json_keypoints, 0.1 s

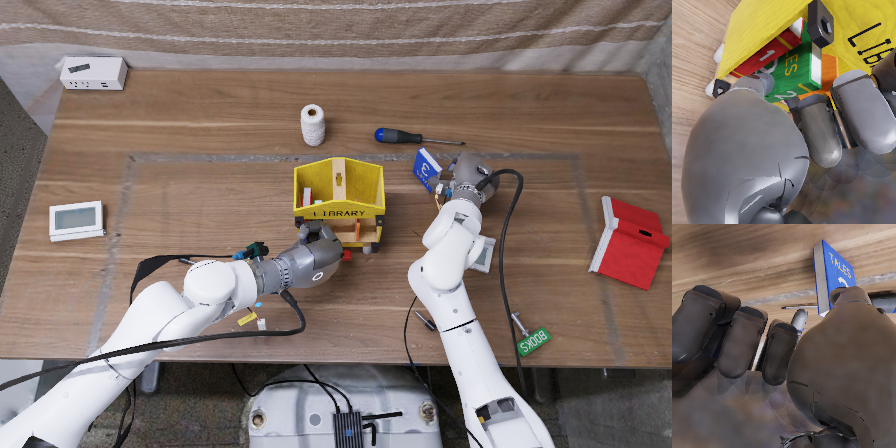R 670 -209 85, 42 25 -87, -53 85 -1, 32, tips -36 -145 233, -32 -181 233, -14 -149 134, 6 -152 126, 27 -156 120. L 505 51 131, 86 -4 -50, -2 -100 5, 13, tips -37 155 228, -38 176 229, -9 137 133, 10 139 129, 36 142 125. Camera 108 25 1037, 43 -1 -90, -1 -100 0
{"right": {"points": [619.2, -239.4, 189.9, 683.7, -230.9, 85.9, 656.2, -187.3, 85.1], "thumb": [-36.0, -144.6, 233.2], "index": [-32.3, -181.2, 233.1], "middle": [-14.3, -149.0, 134.5], "ring": [6.0, -151.6, 125.5], "little": [26.7, -155.6, 120.2]}, "left": {"points": [401.3, 55.7, 191.3, 504.5, 34.1, 131.6, 505.0, 67.6, 129.9], "thumb": [-36.9, 155.0, 228.3], "index": [-38.4, 175.7, 228.6], "middle": [-9.1, 137.4, 132.6], "ring": [10.2, 139.4, 129.0], "little": [36.1, 142.0, 125.5]}}

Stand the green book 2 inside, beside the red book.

{"right": {"points": [619.2, -239.5, 190.0, 684.6, -232.3, 85.9, 655.4, -186.1, 85.2], "thumb": [-36.0, -144.7, 233.2], "index": [-32.2, -180.9, 233.0]}, "left": {"points": [401.4, 56.1, 191.3, 504.4, 23.5, 132.3, 505.4, 78.0, 129.2], "thumb": [-37.0, 154.9, 228.4], "index": [-38.3, 175.6, 228.5], "middle": [-9.1, 137.5, 132.5], "little": [36.1, 142.1, 125.4]}}
